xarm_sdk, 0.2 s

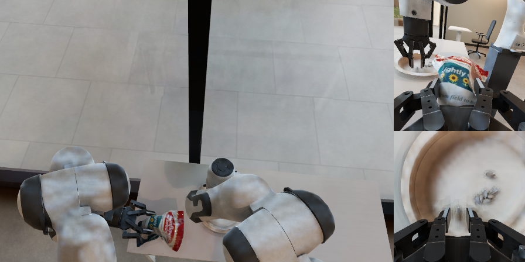R 456 -18 28, 1 0 -100, -98 -19 -1, 25. L 324 213 106, -7 -98 -19, -99 4 15, 52. Camera 80 54 1240, 49 1 -87, 6 -100 2
right.set_servo_cartesian([456.0, -18.0, 28.3, -179.4, 0.1, -79.1])
right.set_gripper_position(254)
left.set_servo_cartesian([324.2, 213.4, 106.1, 142.1, -76.3, -55.3])
left.set_gripper_position(518)

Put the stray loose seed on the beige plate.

right.set_servo_cartesian([451.7, -17.9, 30.9, -179.4, 0.5, -79.0])
right.set_gripper_position(252)
left.set_servo_cartesian([324.3, 213.4, 106.2, 142.4, -76.4, -55.6])
left.set_gripper_position(124)
